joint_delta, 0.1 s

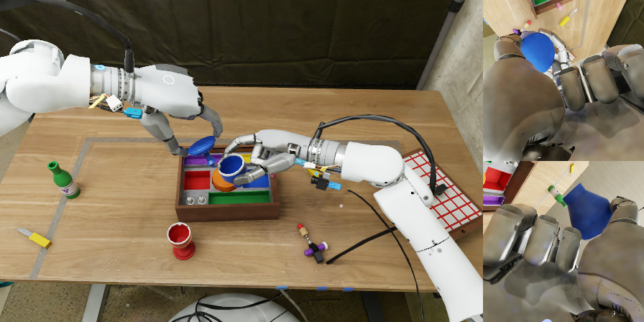R joints -48 -44 -14 -115 16 -4 47, 436 -1 297, -45 76 -46, -89 -40 22, 51, tips -69 -134 229, -67 -200 230, -31 -147 129, -10 -149 125, 9 -156 118. L joints 5 64 38 -112 4 -38 -41, 451 69 377, 10 -16 -98, 52 -83 19, 54, tips -56 134 220, -58 203 221, -20 149 122, 1 151 118, 20 157 110. Camera 26 -13 889, 59 0 -80, -1 -100 0

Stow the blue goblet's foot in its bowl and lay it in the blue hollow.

R500500500500500500500454t500500500i500499500m500500500l500500500 L513508471435587505538455i500499500m500500500
